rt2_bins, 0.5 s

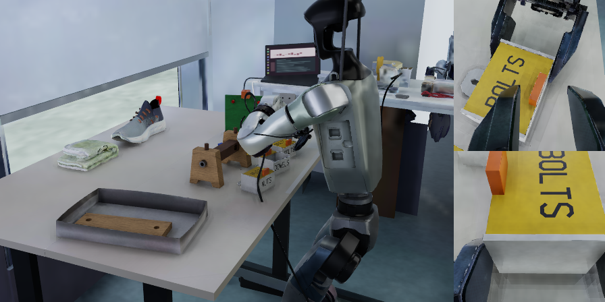R 219 -205 28, 16 85 -51, 98 -17 2, 56. L 196 -144 96, 13 -81 -57, -99 -17 1, 24. Camera -339 1240 549, 45 -83 -33, -88 -47 0

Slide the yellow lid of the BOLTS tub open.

0 127 129 124 129 128 128 209 128 128 128 128 128 128 186
